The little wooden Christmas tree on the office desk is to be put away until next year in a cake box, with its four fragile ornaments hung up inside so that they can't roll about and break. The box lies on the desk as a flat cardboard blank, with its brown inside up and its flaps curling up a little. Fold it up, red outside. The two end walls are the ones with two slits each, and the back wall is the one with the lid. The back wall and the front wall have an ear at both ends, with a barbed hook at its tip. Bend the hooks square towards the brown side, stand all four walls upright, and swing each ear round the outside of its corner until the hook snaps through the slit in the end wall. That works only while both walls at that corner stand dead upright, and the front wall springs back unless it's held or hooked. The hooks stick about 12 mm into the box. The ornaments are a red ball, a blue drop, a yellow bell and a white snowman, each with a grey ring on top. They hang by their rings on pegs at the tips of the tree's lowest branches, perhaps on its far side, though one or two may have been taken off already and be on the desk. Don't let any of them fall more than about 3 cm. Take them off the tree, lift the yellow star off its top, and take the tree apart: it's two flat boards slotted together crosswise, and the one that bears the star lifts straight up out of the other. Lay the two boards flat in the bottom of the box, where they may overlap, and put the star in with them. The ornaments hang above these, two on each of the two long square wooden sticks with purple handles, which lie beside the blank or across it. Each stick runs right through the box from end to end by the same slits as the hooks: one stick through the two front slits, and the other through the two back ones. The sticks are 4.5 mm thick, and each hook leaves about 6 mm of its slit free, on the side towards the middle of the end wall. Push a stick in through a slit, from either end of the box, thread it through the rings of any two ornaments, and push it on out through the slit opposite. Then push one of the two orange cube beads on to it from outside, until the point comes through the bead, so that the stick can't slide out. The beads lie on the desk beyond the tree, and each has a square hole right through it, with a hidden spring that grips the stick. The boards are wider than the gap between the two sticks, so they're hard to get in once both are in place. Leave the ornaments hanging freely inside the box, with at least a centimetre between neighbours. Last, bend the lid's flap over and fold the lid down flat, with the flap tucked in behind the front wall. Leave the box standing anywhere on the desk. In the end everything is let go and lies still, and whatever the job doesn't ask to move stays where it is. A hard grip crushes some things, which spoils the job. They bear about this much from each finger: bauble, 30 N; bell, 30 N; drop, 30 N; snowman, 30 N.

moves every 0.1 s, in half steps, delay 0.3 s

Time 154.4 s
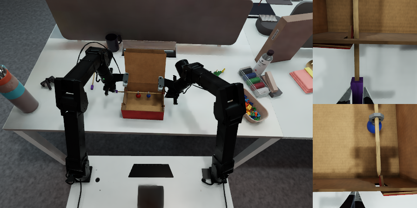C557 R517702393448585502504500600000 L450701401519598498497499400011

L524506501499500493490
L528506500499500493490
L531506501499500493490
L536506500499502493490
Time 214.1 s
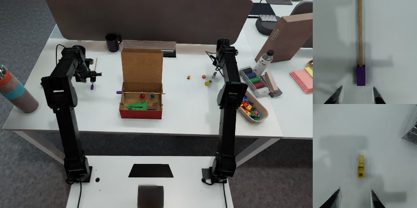C557 R607706452539583541572501430032 L412707420499598520600500505031

R504498499
R506496501
R503496500
R503496500
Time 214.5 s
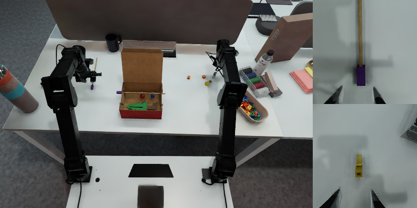C557 R607706452539583540572500430033 L412707420499598520600500505031

hold
hold
R509510508508498491494
R517518515516496485494
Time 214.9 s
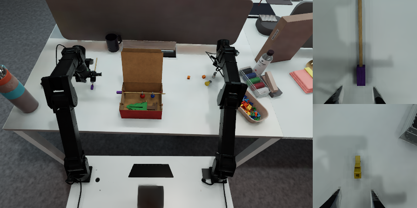C557 R608706452540582540571500430033 L412707420499598520600500505031

R515508522517496486495
R514496524515496490500
R512498518508498494500
R513504513505498496500
R507508509
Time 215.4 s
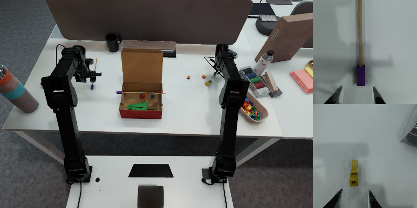C557 R610710454545576546572500431026 L412707420499598520600500505031

R506516508
R505518509
R506516511
R506518508
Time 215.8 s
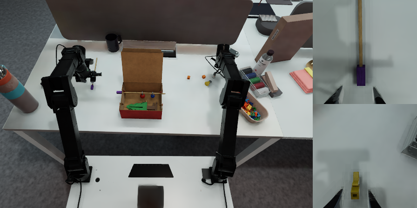C557 R612710455546574549572501431026 L412707420499598520600500505031

R502516503
R500512503
R497506502
R496506501500498500494
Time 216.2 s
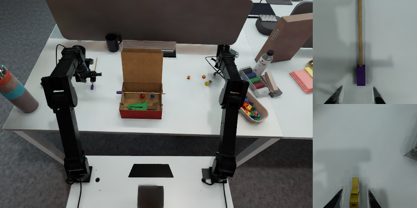C557 R613712457546574549572500431026 L412707420499598520600500505031

R496508501498498501494
R496506501498498501488
R496502501500498500488
R496506498498498501490
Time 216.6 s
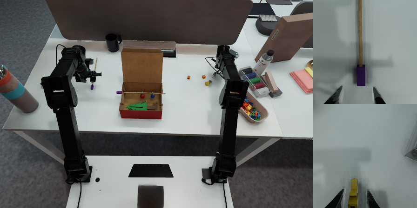C557 R613713457546574548572500431023 L412707420499598520600500505031

R496502501500498500493
R497498502500498500494
R498496501500500500495
R500498500500500500495
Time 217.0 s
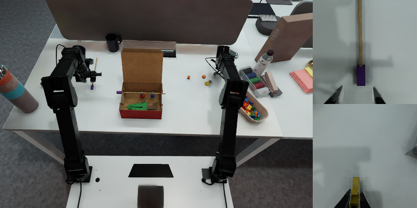C557 R613714457546575548572500431009 L412707420499598520600500505031

R502502499500500500504
hold
hold
hold
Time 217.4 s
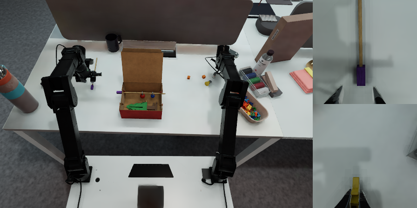C557 R613713457546575548573500431008 L412707420499598520600500505031

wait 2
R496472495
R491444489
R485424484
R479420483
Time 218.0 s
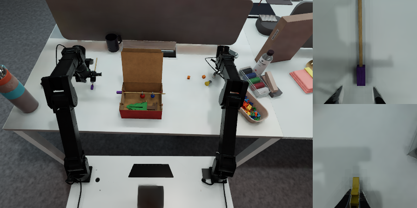C557 R613713457546575548573500432009 L412707420499598520600500505031

R459444471497484500500
R443466463494470499500
R458480479497474500500
R455480485500472500500
